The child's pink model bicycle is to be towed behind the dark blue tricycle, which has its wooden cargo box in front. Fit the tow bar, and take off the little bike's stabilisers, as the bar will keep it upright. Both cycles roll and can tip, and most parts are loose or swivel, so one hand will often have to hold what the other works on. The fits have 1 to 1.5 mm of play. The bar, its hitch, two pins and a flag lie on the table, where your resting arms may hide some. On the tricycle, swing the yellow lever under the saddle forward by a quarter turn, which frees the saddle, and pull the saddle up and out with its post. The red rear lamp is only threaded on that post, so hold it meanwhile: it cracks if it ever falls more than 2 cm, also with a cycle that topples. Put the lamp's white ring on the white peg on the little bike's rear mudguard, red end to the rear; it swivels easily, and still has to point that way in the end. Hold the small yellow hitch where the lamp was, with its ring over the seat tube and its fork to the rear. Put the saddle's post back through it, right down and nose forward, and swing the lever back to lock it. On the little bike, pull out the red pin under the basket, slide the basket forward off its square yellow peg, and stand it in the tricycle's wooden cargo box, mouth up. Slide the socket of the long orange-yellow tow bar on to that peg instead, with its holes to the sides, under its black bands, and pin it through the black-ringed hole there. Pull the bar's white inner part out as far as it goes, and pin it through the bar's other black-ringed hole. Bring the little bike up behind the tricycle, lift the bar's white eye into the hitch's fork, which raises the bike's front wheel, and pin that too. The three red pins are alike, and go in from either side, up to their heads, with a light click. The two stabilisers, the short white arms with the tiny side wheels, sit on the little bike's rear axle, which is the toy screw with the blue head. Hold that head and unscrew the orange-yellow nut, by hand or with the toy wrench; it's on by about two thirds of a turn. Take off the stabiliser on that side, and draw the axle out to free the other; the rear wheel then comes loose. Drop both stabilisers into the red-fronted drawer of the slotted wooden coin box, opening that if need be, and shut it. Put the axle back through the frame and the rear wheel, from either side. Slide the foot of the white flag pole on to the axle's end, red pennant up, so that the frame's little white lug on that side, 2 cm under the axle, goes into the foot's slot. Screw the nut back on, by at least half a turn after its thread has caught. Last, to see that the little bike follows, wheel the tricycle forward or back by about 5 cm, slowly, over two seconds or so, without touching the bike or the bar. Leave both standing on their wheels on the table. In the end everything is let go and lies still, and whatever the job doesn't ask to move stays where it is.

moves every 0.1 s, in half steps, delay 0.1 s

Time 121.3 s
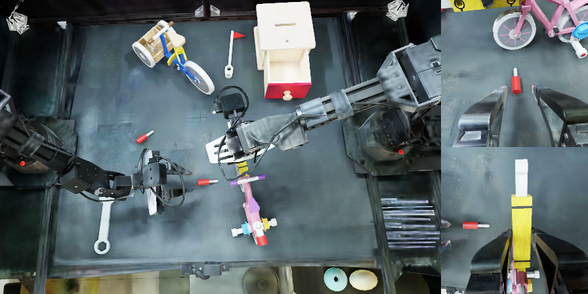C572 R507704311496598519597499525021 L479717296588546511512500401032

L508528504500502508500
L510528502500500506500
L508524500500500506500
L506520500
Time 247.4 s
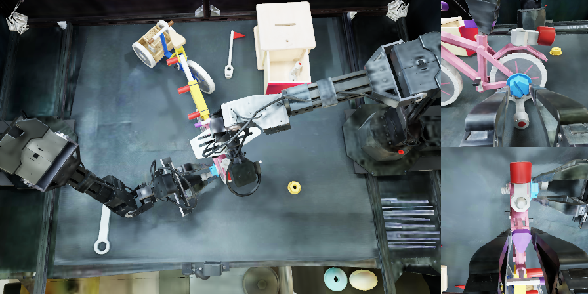C572 R496701313491600503408492461023 L492717303592506539539506408024

R500498498500500500478
R504498500502496498490 L500502500502498498490
R510496502504494494490 L500502498502496496490
R512496505506492492490 L500502496504494494490
R516498503506492490490 L502502494504492492490
R510498498504494494490 L504504494502494494490
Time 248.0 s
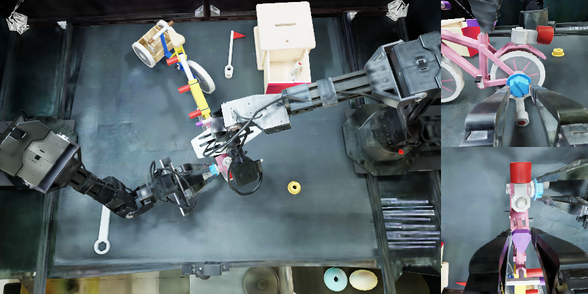C572 R497701315493600505409496460023 L492717304591504541541506409024

R504498494502496496490 L502504492
R502498494 L502502494
R500498494 L502502494
R498496494 L502504494
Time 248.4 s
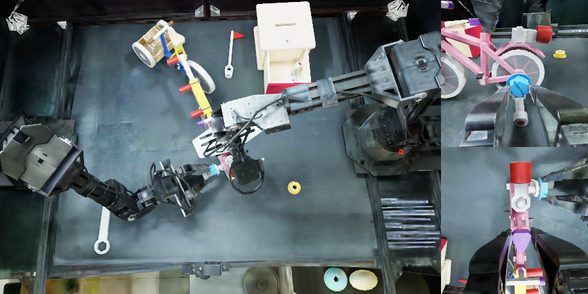C572 R498701315495600506409498459023 L492717304590502543543505410024

R498498494 L502502496
R498498494 L500504496
R496498494 L502502496
R498500494 L500502496
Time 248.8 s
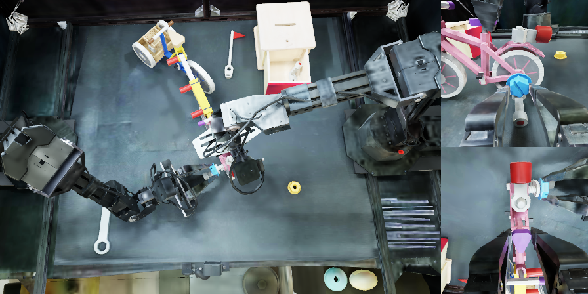C572 R498701315496600506409499458023 L492717303590501544543506410024

R498498496
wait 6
L492502498
L482502491500502502490
L476502489
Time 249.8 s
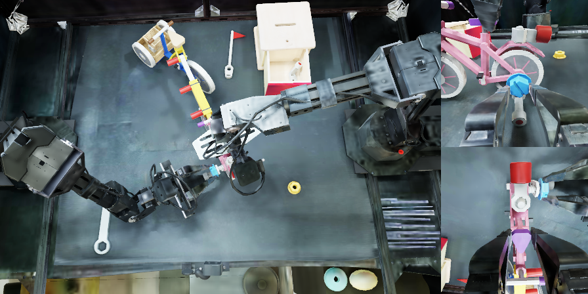C572 R498701315496600506409499458023 L492717303590501543543506410024

L474502491
L476502491
L476500493498504500490
L476500491
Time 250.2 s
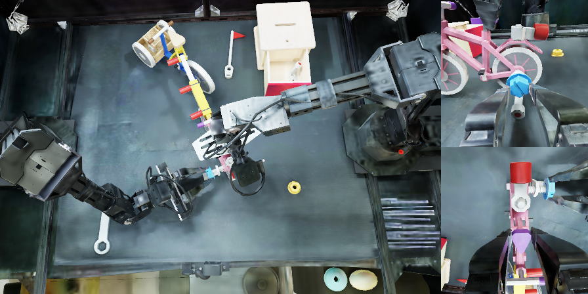C572 R498701314496600506410499457023 L490717301590501543543506410024

L476502493
L482500495
L486502497
L490500500
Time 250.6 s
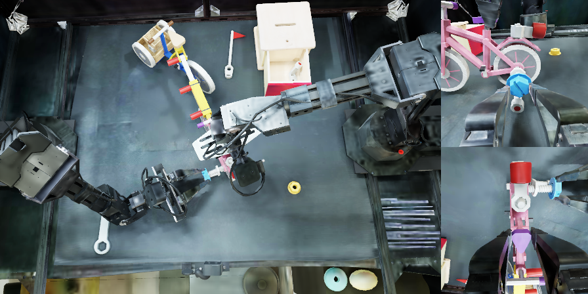C572 R498701314496600506410498457023 L487717300591501542542506409024

L494498502
L492498502
L492500502
L496498502
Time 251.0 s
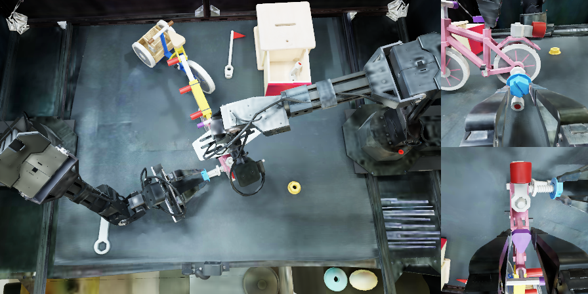C572 R498701314496600506410499457023 L487718300591501542542506409024

L500496500
hold
hold
hold
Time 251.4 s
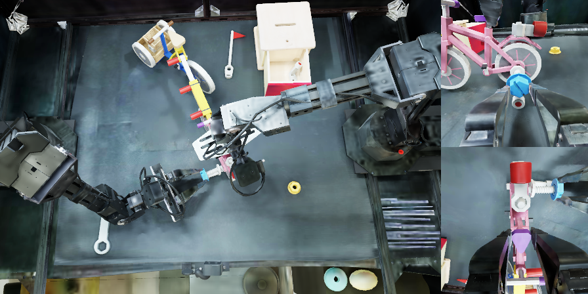C572 R498701314496600506410499457023 L486717300591501542541506409024

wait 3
L498494498498498504490
L496488496498496510490
L497478486498496508490
L499474480500498506490
L510482458
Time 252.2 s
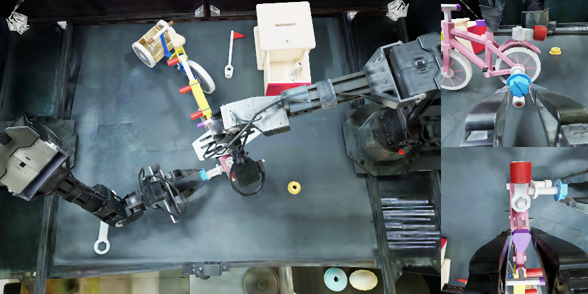C572 R498701314496600506410499457023 L486715299590505543543506410024

L523490443
L533494427
L536502426
L536508426
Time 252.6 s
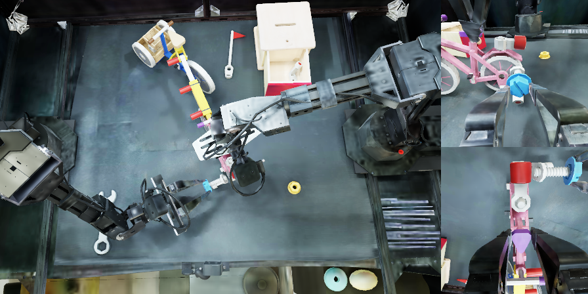C572 R498701314496600506410499457023 L489712291590506543543506410024

L534508425
L534508425
L536508426
L529516441
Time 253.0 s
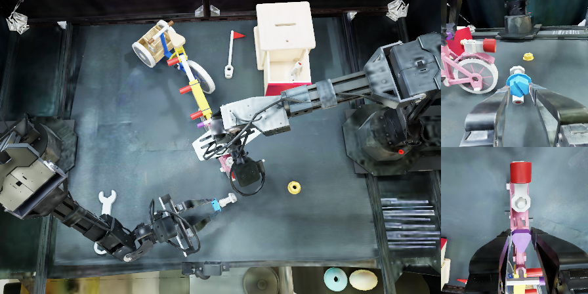C572 R498701314496600506410499457023 L495712279590506543543506410024

L522524455
L513532477
L509534486
L504526490
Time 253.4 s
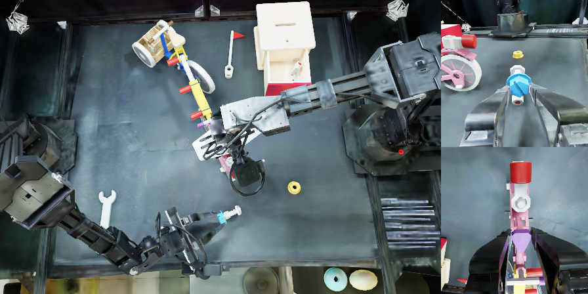C572 R498701314496600506410499457023 L497715273590506543543506410024

L504514492
L495506488
L485504483
L477504481
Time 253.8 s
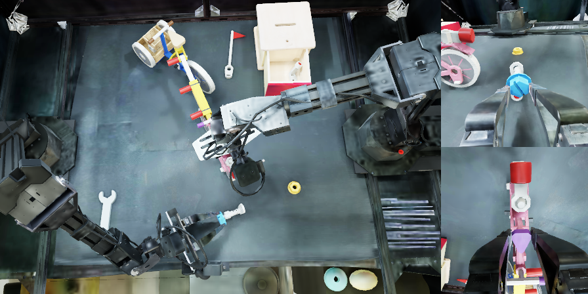C572 R498701314496600506410499457023 L497717272590506544543507410024

L471506483
L468502508
L465498526
L466488546
